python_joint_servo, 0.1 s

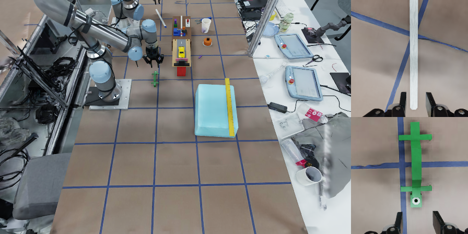R joints 102 -99 141 -133 -90 -259, 290 -176 69, 0 1 -100, -100 -1 0, 43. L joints -32 -76 -139 -55 89 129, 280 569 99, 0 0 -100, -94 -33 0, 29. Camera 434 -1117 997, 0 49 -87, 100 -1 -1
right.servo_j([1.773, -1.734, 2.468, -2.328, -1.575, -4.521])
right.gripper.move(0.043)
left.servo_j([-0.557, -1.327, -2.428, -0.960, 1.554, 2.260])
left.gripper.move(0.029)

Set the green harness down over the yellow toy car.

right.servo_j([1.783, -1.639, 2.508, -2.461, -1.584, -4.502])
